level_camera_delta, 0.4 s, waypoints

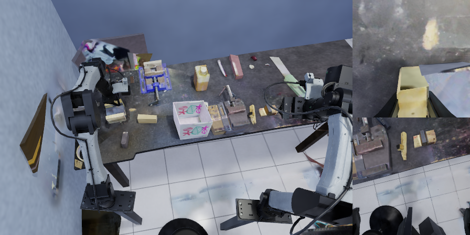R 403 616 392, 1 88 48, 100 3 -7, 98. L -286 874 609, 27 96 4, 20 -2 -98, 25. Camera 927, 0 86 51, 100 0 0

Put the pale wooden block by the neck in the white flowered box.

R500500500 L501421500500480503475
